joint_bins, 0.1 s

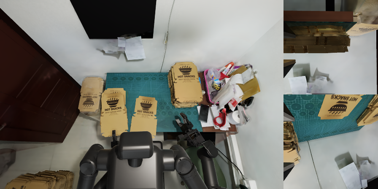R joints 63 -30 -36 -128 28 -31 7, 275 -316 200, 86 44 -24, 37 -22 90, 75. L joints 54 17 -27 -112 103 -37 -45, 175 206 52, 99 12 -1, 1 0 100, 41. Camera 65 -36 1237, 36 1 -93, 0 -100 -1

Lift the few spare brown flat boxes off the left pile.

125 125 126 132 140 120 121 161 126 131 124 128 130 124 127 100
